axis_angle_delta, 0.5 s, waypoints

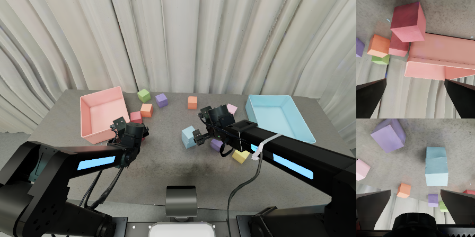R 351 -120 200, 57 14 -81, -36 93 -9, 84. L 365 238 169, 72 36 -59, -50 86 -9, 84. Camera -1 2 759, 60 1 -80, -1 -100 -2

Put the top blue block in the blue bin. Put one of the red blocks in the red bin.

right position: 4.9 7.3 -5.0; rotation: -0.24 0.91 0.33 27.8
left position: 6.4 0.1 -7.9; rotation: -0.26 0.65 0.71 26.3
